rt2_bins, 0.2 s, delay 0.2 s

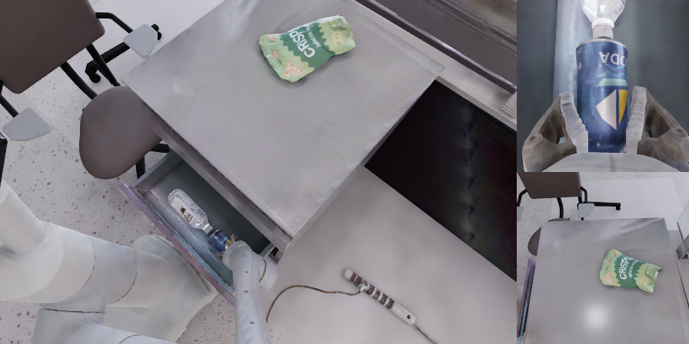R 266 -139 -449, 1 53 -85, 100 -3 0, 72. Camera 230 -327 676, 27 24 -93, 67 -74 0

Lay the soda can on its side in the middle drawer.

0 128 128 127 128 128 128 166
